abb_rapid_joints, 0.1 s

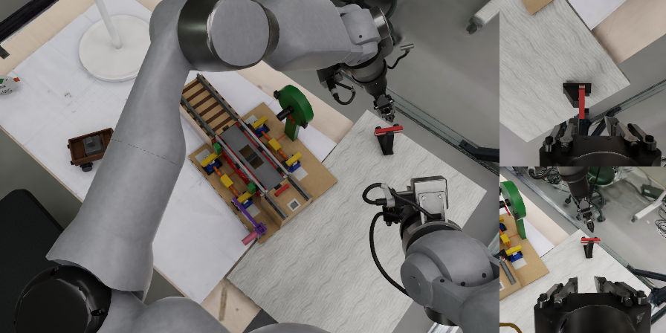R joints 76 69 -114 125 133 -7 28, 469 -4 246, 55 29 -78, 67 -71 21, 24. L joints 137 73 -60 -59 59 -26 -26, 680 112 101, 26 -38 -89, 63 76 -14, 38. Camera 91 35 1016, 29 24 -93, 64 -77 0
T_ROB_R: MoveAbsJ [76.5,69.2,-113.8,125.2,132.9,-7.0,27.8], vmax, fine, tool0;
T_ROB_R: g_MoveTo 24.3;
T_ROB_L: MoveAbsJ [136.6,72.8,-59.8,-59.1,59.4,-26.0,-25.8], vmax, fine, tool0;
T_ROB_L: g_MoveTo 38.0;

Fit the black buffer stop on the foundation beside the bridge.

T_ROB_R: g_MoveTo 24.7;
T_ROB_L: MoveAbsJ [138.2,74.3,-60.4,-57.3,59.7,-25.9,-26.3], vmax, fine, tool0;
T_ROB_L: g_MoveTo 38.2;
